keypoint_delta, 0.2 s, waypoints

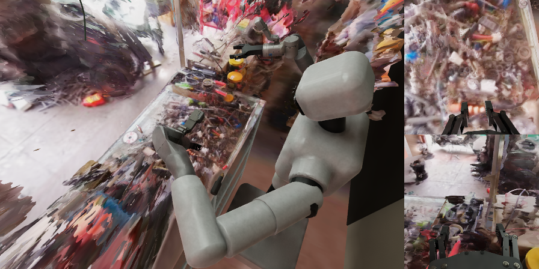R 150 615 944, -92 27 28, 30 1 95, 72. L -31 776 521, 28 82 50, 87 1 -50, 27. Camera 865, 0 80 59, 100 0 0

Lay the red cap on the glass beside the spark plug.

L545499481522500471527500494
